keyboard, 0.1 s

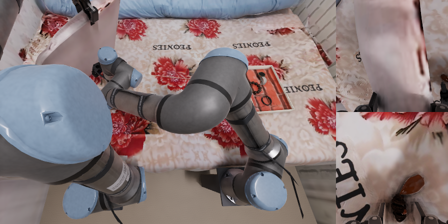R -305 721 466, -22 97 10, 41 0 91, 42. L -338 376 602, -31 92 25, 72 40 -58, 62. Camera 739, 2 91 41, 100 -2 0

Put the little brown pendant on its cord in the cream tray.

R> x40 L> x39
